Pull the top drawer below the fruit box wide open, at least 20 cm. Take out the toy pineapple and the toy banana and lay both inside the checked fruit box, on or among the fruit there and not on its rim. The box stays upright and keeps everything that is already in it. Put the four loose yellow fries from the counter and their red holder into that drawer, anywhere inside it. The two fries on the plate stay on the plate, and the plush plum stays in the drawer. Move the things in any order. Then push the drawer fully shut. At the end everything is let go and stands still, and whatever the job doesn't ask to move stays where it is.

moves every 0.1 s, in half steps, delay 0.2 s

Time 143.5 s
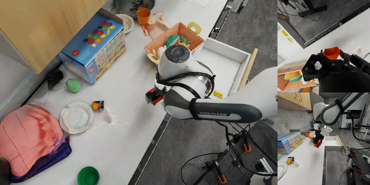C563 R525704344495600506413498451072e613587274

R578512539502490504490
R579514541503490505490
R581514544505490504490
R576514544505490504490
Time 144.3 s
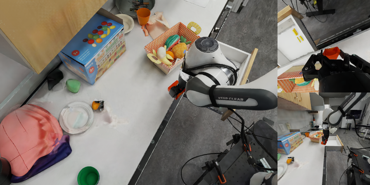C563 R548708354496600503419498442072e621585275

R575516554505490502490
R570516554506490504490
R572518558505490502490
R573520559505488502490
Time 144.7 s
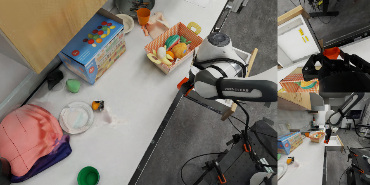C563 R560711360497600501422498438072e623585276

R568522562505490502490
R568524567504490500490
R568528571504490500490
R564528573506490499490
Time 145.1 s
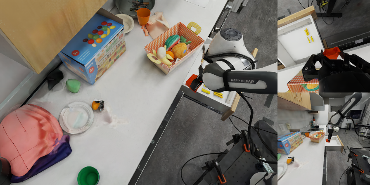C563 R573713367497600500426498433072e625585278

R564528582506488499490
R564528586505488497490
R561526588505490497490
R564528591505490497490
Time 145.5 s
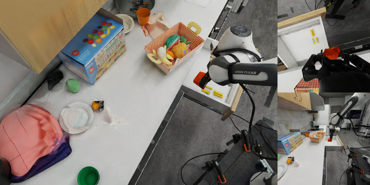C563 R584716373497600499430497428072e625586282

R565528593505490497490
R563528589504490495490
R565532588504490495490
R567536587504488495490
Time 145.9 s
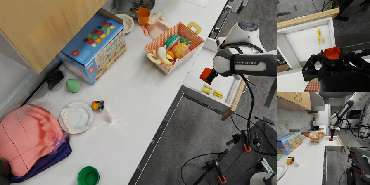C563 R594719382497600499434498425072e624589287

R562538583503488496490
R561550581502490495490
R558562578502492495490
R550566571502492495490
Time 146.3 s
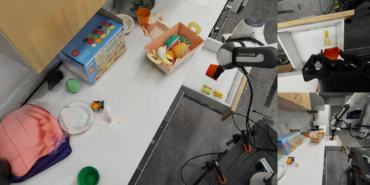C563 R603723389498600499438498421072e623591293

R542580564503494496490
R534590559505496497490
R528592555508498498490
R524598551508500498490
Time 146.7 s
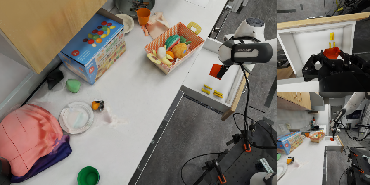C563 R612732395499600497442497419072e622597302

R519594546508500498490
R514586545508500498490
R510572542508500498490
R509560540508500498490
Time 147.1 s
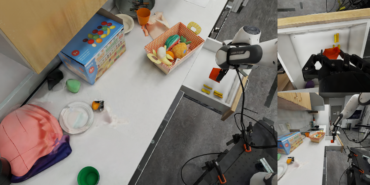C563 R615745398499600497442497419072e620604309

R508550538508500498490
R507542537508500498490
R506536535508500498490
R507532532506500499490
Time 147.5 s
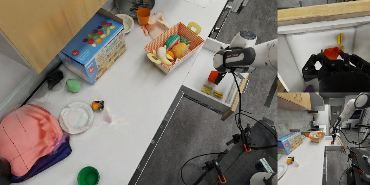C563 R616753399500600497442497419072e620609313

R507530532506500499490
R507530532508500498490
R507530532508500498490
R506526530508500498490
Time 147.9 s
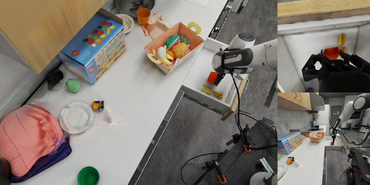C563 R617756399500600496442497419072e619611316

R505522531508500498490
R504516529509500500490
R504512529509500500490
R506510529508500498490
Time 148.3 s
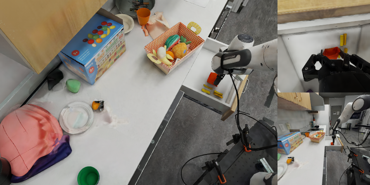C563 R617759400500600496442497419072e619613317

R505510527508500498490
R505510522
R503508514
R502506508
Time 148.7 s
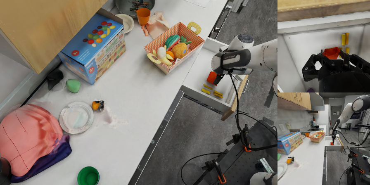C563 R618760402500600499442499418072e619614318

R500502504
hold
hold
hold
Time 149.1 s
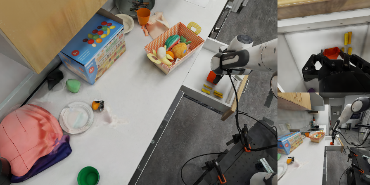C563 R618761403501600500442501418072e619615318

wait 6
R501498497498500501516
R501498497498500501516
R500470496498500501516
R500444496498500501510
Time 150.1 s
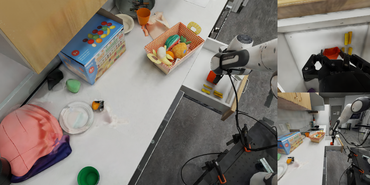C563 R618761404501600500442501418075e619615318

R507400483
R516364465
R530346440
R538340416
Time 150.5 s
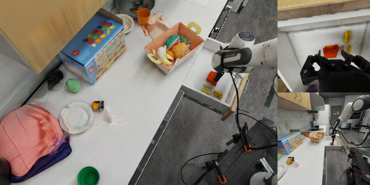C563 R617757405500600501442501419088e620613317

R528384418
R529418407498500501500
R534446400499498503500
R539462400500496504500
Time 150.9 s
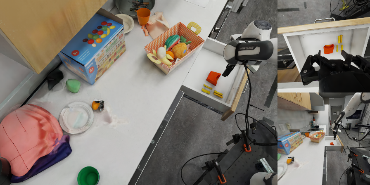C563 R622735401499600502443501418088e625599305

R547472398503492505500
R551476398506492508500
R550480400508492507500
R552484399507492510500
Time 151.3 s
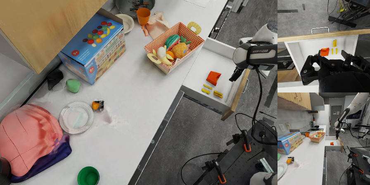C563 R627731391497600501443499418088e629593297

R552486399508492512500
R549488406509492513500
R549502410511492512500
R547516411511492512500
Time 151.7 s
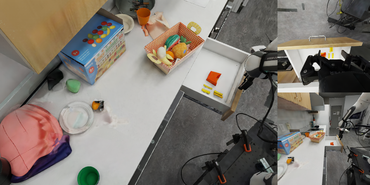C563 R636730378492600503447499415088e635587289

R539522422510492511500
R518544446507494505500
R495562473505496502500
R485556492
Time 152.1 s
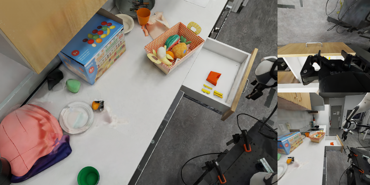C563 R642732368487599506450499414088e639585284

R483552502
R486544507499498498500
R488528515503500501500
R488516520
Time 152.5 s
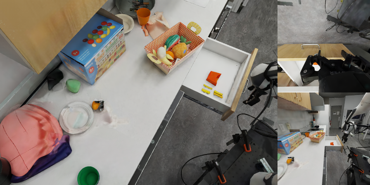C563 R641740364485599508451499413088e637587288

R487510522
R486506521
R484506522503500501500
R485506519
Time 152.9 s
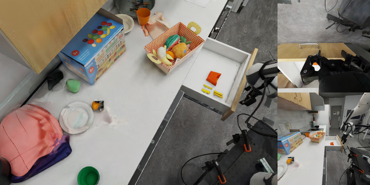C563 R638743365484598508451499413088e635589291

R478508523504500503500
R467506528505500504500
R443506542506500508500
R422506553508500512500
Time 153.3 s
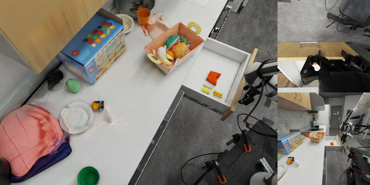C563 R636743366483598509451499413088e634590293

R406506561508500512500
R398506565508500512500
R402508563507500510500
R404508562507500510500
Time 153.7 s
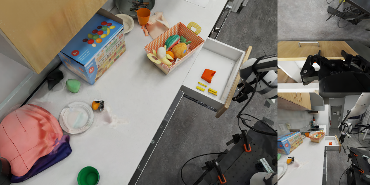C563 R628743371478597512451500413088e633591295

R404508562507500510500
R409508560506500508500
R407510561507500510500
R404510562507500510500
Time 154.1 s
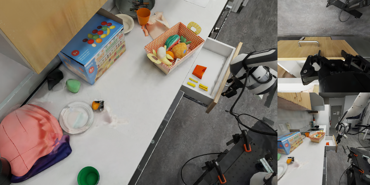C563 R616744378474595514451500413088e630593298

R407510561507500510500
R404510562507500510500
R400510564507500510500
R406510561507500510500
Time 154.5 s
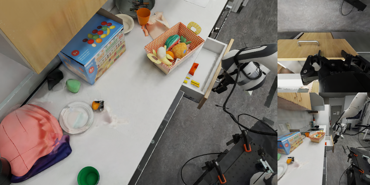C563 R605744384469593517451499413088e628596302

R402510563507500510500
R404510562508500507500
R409510560507500505500
R426510549506500504500
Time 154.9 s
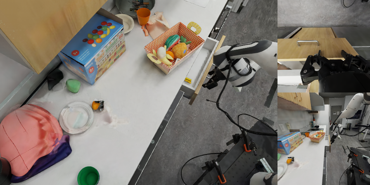C563 R593744391463591519451498413088e626600306

R435510544505502504500
R443508538505504504500
R448508535505504504500
R453506531505502504500
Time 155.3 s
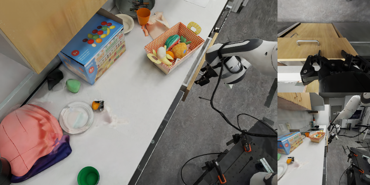C563 R582745397460589521452499412088e623604309

R458506528
R462506526
R464506523504502503500
R464504523
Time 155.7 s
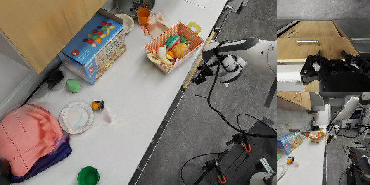C563 R578745400458588522451499413088e622606311

R464504523504502503500
R465504520
R471504517
R476504514
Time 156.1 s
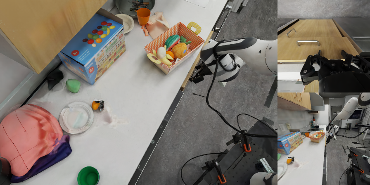C563 R576745401457588523451499413088e621607312

R480504513
R481504512
R483502511
R488502508
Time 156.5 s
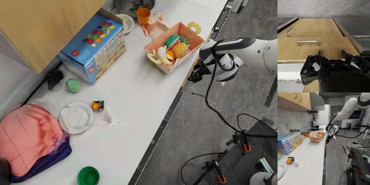C563 R574745402457587523451499413088e621608313

R493502504
hold
hold
hold
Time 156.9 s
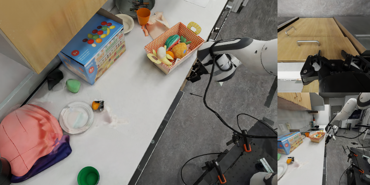C563 R573746403457587524451500413088e620608313

hold
hold
hold
hold
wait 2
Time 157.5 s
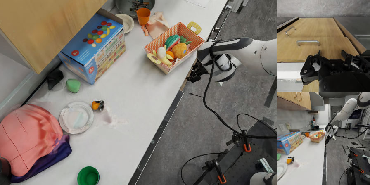C563 R573746403458587524451500413088e619608313

hold
R518470491
R537442479
R556416469
R573394454
R565414442
R553444437494496501500
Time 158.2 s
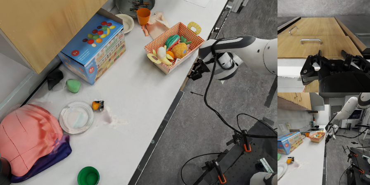C563 R575741405458587527450502414088e620606311

R539474440493494499500
R531494446493494499500
R529502452493494499500
R527500457493494499500
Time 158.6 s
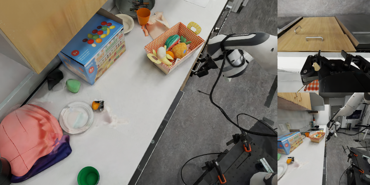C563 R579732404457586528449503414088e623600305

R526498462493494499500
R521494471
R513496482
R504498491
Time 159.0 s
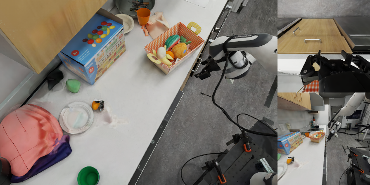C563 R581732400457587525451501413088e624598304

hold
R495504503
R496506505
R496506505
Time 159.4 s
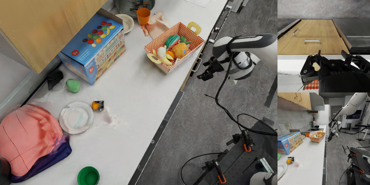C563 R583731397457587524452500412088e625597302

R496506505
R496506505
R496506506
R496506506
R496504506
R497504508
R497502508
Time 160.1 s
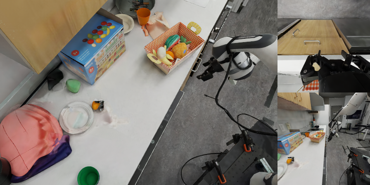C563 R583732397456587523452499412088e625597302

R497500508
R499500507
R500500504
hold
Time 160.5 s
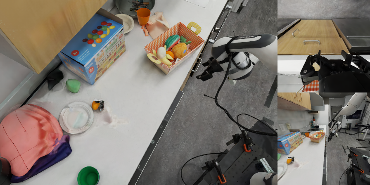C563 R582732398456587523452499412088e625597302

hold
hold
hold
hold
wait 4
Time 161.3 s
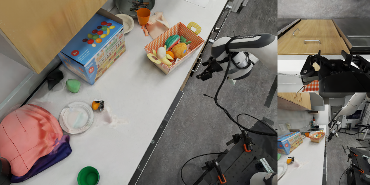C563 R582732398457587524452499413088e625597303

hold
hold
hold
hold
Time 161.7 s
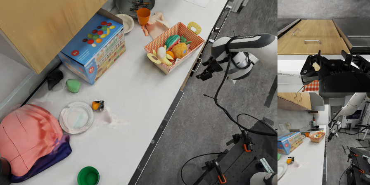C563 R582732398457587524452500413088e625597303

hold
hold
hold
hold
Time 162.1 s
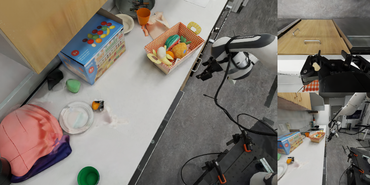C563 R582732398457587524452500413088e625597303

done
